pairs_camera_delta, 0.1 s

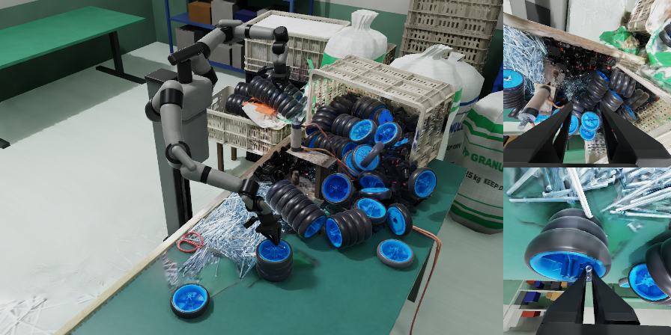R 94 281 1668, 36 87 33, 52 -48 71, 9. L 146 -370 2068, 17 76 63, 32 -64 70, 44. Camera 1287, 0 -83 -56

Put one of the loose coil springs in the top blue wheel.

R: position x=+0 y=+6 z=+6 rotation rx=+0.4 ry=+0.0 rz=-0.3 grip=-9 | L: rotation rx=+0.0 ry=+0.0 rz=+0.0 grip=+1
